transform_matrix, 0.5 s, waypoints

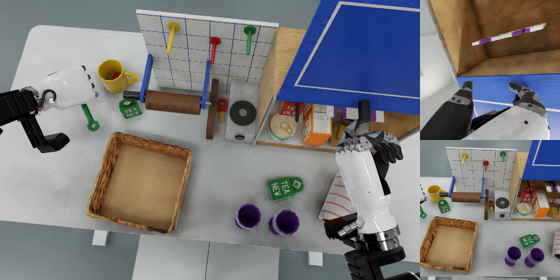R 403 -260 259, 89 -43 -11, 45 86 25, 48, tips -3 132 204, -1 183 211, -19 118 166, -41 124 160, -62 131 156. L 475 346 51, 23 17 -96, 58 -81 0, 12, tips 13 124 200, 15 158 215, 27 115 170, 49 119 164, 70 124 158. Camera 176 0 757, 32 3 -95, 13 -99 1
right matrix: 0.017 0.447 0.894 0.403 0.272 0.859 -0.434 -0.260 -0.962 0.251 -0.107 0.259; gripper: 0.048; thumb: -0.003 0.132 0.204; index: -0.001 0.183 0.211; middle: -0.019 0.118 0.166; ring: -0.041 0.124 0.160; little: -0.062 0.131 0.156
left matrix: 0.782 0.580 0.230 0.475 0.555 -0.815 0.169 0.346 0.285 -0.005 -0.959 0.051; gripper: 0.012; thumb: 0.013 0.124 0.200; index: 0.015 0.158 0.215; middle: 0.027 0.115 0.170; ring: 0.049 0.119 0.164; little: 0.070 0.124 0.158

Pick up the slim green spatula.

right matrix: 0.015 0.448 0.894 0.403 0.273 0.858 -0.434 -0.260 -0.962 0.250 -0.109 0.259; gripper: 0.046
left matrix: 0.777 0.584 0.235 0.475 0.560 -0.812 0.164 0.348 0.286 0.004 -0.958 0.063; gripper: 0.000
